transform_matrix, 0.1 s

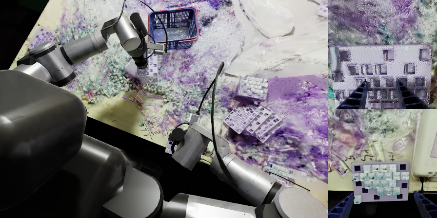R 202 -289 115, 17 1 -98, 9 -100 0, 86. L 483 20 78, 13 -20 -97, -92 -39 -4, 41. Camera 125 -218 925, 20 9 -98, 38 -93 0
right matrix: 0.981 0.085 0.173 0.202 0.085 -0.996 0.012 -0.289 0.173 0.003 -0.985 0.115; gripper: 0.086
left matrix: 0.374 -0.919 0.127 0.483 -0.899 -0.392 -0.196 0.020 0.230 -0.040 -0.972 0.078; gripper: 0.041

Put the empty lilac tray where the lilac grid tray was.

right matrix: 0.981 0.086 0.174 0.202 0.086 -0.996 0.012 -0.289 0.174 0.003 -0.985 0.115
left matrix: 0.419 -0.897 0.140 0.471 -0.876 -0.440 -0.198 0.021 0.239 -0.039 -0.970 0.079; gripper: 0.030
